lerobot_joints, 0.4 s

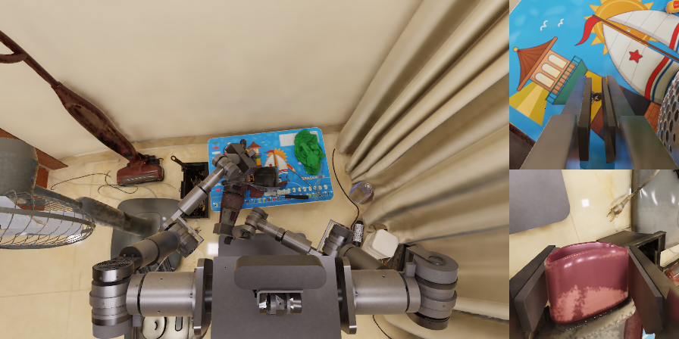R joints 123 -112 -154 -51 28 61 -110, 220 186 17, 8 40 -91, 17 90 41, 37. L joints -108 -100 132 -72 -13 57 14, 568 42 96, 34 -47 -81, -81 -59 1, 6. Camera 56 42 1448, 32 0 -95, -1 -100 0
{"right_j1.pos": 122.6, "right_j2.pos": -111.6, "right_j3.pos": -153.9, "right_j4.pos": -50.5, "right_j5.pos": 28.5, "right_j6.pos": 61.2, "right_j7.pos": -109.9, "right_grip.pos": 46, "left_j1.pos": -107.9, "left_j2.pos": -100.3, "left_j3.pos": 131.6, "left_j4.pos": -71.8, "left_j5.pos": -12.8, "left_j6.pos": 57.3, "left_j7.pos": 13.6, "left_grip.pos": 7}

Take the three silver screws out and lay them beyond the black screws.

{"right_j1.pos": 122.5, "right_j2.pos": -111.6, "right_j3.pos": -154.0, "right_j4.pos": -50.4, "right_j5.pos": 28.3, "right_j6.pos": 61.3, "right_j7.pos": -109.8, "right_grip.pos": 42, "left_j1.pos": -108.6, "left_j2.pos": -104.3, "left_j3.pos": 131.0, "left_j4.pos": -66.0, "left_j5.pos": -9.3, "left_j6.pos": 52.5, "left_j7.pos": 0.7, "left_grip.pos": 3}
